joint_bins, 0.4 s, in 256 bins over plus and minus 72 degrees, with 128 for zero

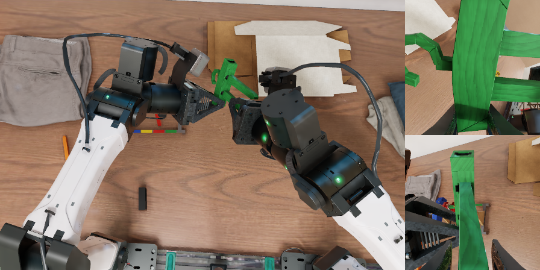R joints 41 73 74 -39 4 40, 294 -15 321, 66 45 -60, 17 -87 -47, 31. L joints -14 85 71 -35 55 -3, 316 30 277, 17 -88 -44, -61 -45 65, 21. Camera 48 39 921, 29 2 -96, 6 -100 0

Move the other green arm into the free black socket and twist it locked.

128 124 130 122 128 128 87 128 128 128 128 128 128 18
